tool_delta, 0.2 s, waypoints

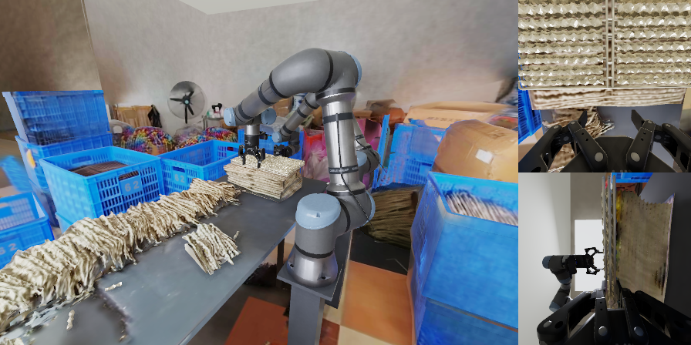R 107 381 1363, -51 0 -86, 0 100 0, 25. L -35 368 1143, -2 100 1, 84 2 -54, 88. Camera 524, 0 33 94, 100 -1 0

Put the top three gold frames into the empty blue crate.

R500500500500500500475 L489501491500500500500
